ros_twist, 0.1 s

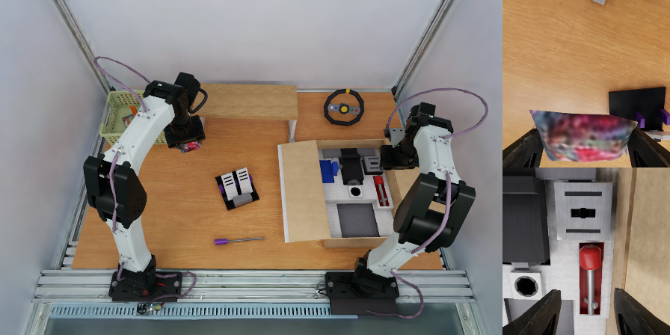R 319 -407 134, 16 1 -99, 2 -100 -1, 39. L 370 192 184, 15 -1 -99, 28 -96 5, 59. Camera -167 3 961, 50 0 -86, 0 -100 0

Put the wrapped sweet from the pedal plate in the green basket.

right_twist: {linear: {x: 0.000, y: 0.000, z: 0.000}, angular: {x: 0.00, y: 0.00, z: 0.00}}
right_gripper: {position: 0.039}
left_twist: {linear: {x: 0.106, y: 0.094, z: -0.009}, angular: {x: 0.08, y: -0.32, z: -0.17}}
left_gripper: {position: 0.048}
